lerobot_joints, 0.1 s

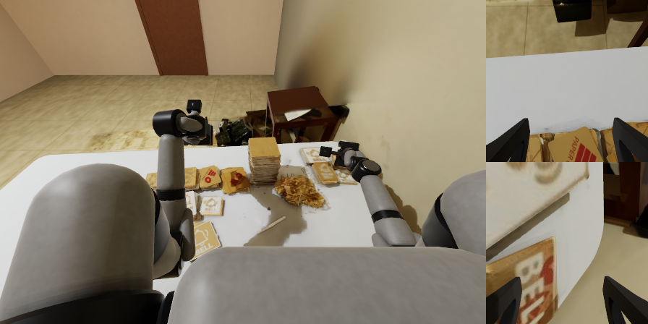R joints 0 22 9 -94 -69 5 -40, 636 -382 37, 75 -17 -63, 62 -13 77, 59. L joints -3 7 7 -132 29 89 19, 566 215 182, 69 0 -72, 0 -100 0, 59. Torso joints 583. Base. Camera 66 59 577, 69 0 -72, 0 -100 0
{"right_j1.pos": 0.1, "right_j2.pos": 21.9, "right_j3.pos": 8.9, "right_j4.pos": -93.8, "right_j5.pos": -68.7, "right_j6.pos": 4.6, "right_j7.pos": -39.8, "right_grip.pos": 66, "left_j1.pos": -2.5, "left_j2.pos": 7.2, "left_j3.pos": 6.8, "left_j4.pos": -132.3, "left_j5.pos": 29.3, "left_j6.pos": 89.1, "left_j7.pos": 19.5, "left_grip.pos": 66, "t1.pos": 583.4, "forward.pos": 0.0, "left.pos": 0.0, "turn_left.pos": 0.0}

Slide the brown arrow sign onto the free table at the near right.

{"right_j1.pos": -0.1, "right_j2.pos": 21.7, "right_j3.pos": 8.9, "right_j4.pos": -93.0, "right_j5.pos": -68.8, "right_j6.pos": 4.4, "right_j7.pos": -38.7, "right_grip.pos": 67, "left_j1.pos": -2.5, "left_j2.pos": 7.2, "left_j3.pos": 6.8, "left_j4.pos": -132.3, "left_j5.pos": 29.3, "left_j6.pos": 89.1, "left_j7.pos": 19.5, "left_grip.pos": 67, "t1.pos": 583.4, "forward.pos": -0.1, "left.pos": 0.0, "turn_left.pos": 0.0}
